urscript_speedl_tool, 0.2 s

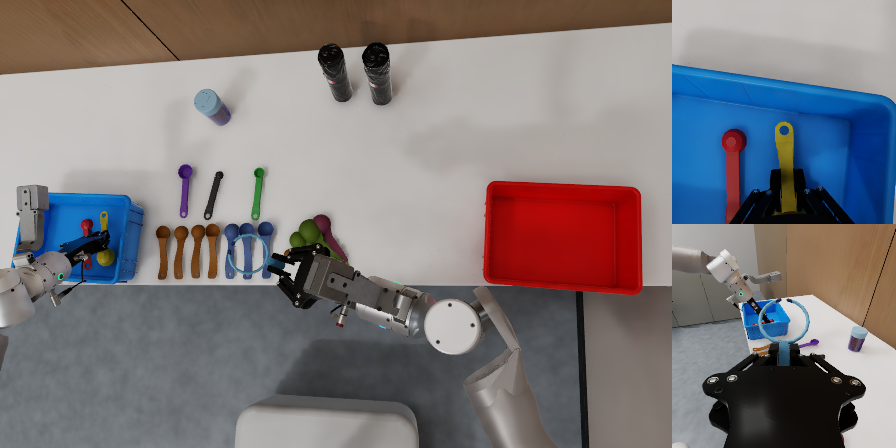R -189 619 59, -92 24 33, 34 0 94, 11. L -625 824 143, -6 86 50, 99 0 12, 12. Camera 861, -16 97 18, 99 17 0

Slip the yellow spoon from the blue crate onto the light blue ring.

speedl(in_tool([0.000, 0.000, 0.000, 0.00, 0.00, 0.00]), a=5) # right
rq_move(255) # right
speedl(in_tool([0.081, 0.069, -0.184, -0.04, 0.40, 0.14]), a=5) # left
rq_move(255) # left
